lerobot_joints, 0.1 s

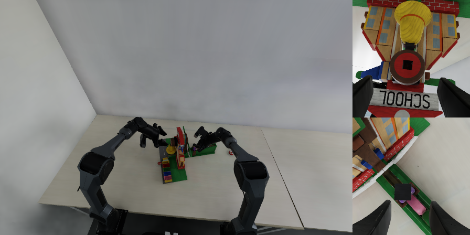R joints 10 114 -81 33 47 -71, 429 -130 131, 25 43 -87, 86 -50 0, 41. L joints -13 105 -83 -44 58 -107, 380 83 218, 14 -69 -71, 96 26 -6, 71. Camera -93 -7 906, 69 4 -72, 10 -99 3
{"right_j1.pos": 10.1, "right_j2.pos": 113.6, "right_j3.pos": -81.3, "right_j4.pos": 33.4, "right_j5.pos": 47.4, "right_j6.pos": -70.7, "right_grip.pos": 41, "left_j1.pos": -13.4, "left_j2.pos": 105.0, "left_j3.pos": -82.7, "left_j4.pos": -43.6, "left_j5.pos": 58.0, "left_j6.pos": -106.6, "left_grip.pos": 71}

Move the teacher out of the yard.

{"right_j1.pos": 10.6, "right_j2.pos": 113.7, "right_j3.pos": -81.6, "right_j4.pos": 34.0, "right_j5.pos": 48.4, "right_j6.pos": -71.5, "right_grip.pos": 40, "left_j1.pos": -13.4, "left_j2.pos": 105.0, "left_j3.pos": -82.7, "left_j4.pos": -43.6, "left_j5.pos": 58.0, "left_j6.pos": -106.6, "left_grip.pos": 71}
